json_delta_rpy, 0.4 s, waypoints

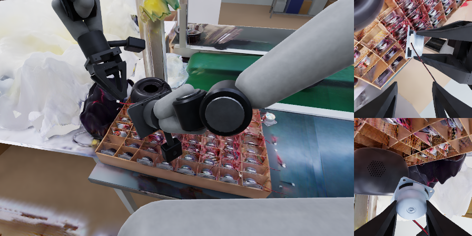R 378 143 156, 68 46 -57, -57 82 -1, 33. L 392 196 202, -42 -36 -83, -64 -54 55, 41. Base. Camera 62 60 459, 70 0 -72, -1 -100 -1

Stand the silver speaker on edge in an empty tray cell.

{"right": {"position": {"x": -17.8, "y": 20.2, "z": 0.0}, "rotation": {"roll": 0.9, "pitch": -0.7, "yaw": 4.9}, "grip": 0.25}, "left": {"position": {"x": 0.0, "y": 0.0, "z": 0.9}, "rotation": {"roll": -0.2, "pitch": -0.2, "yaw": -0.5}, "grip": 0.47}}
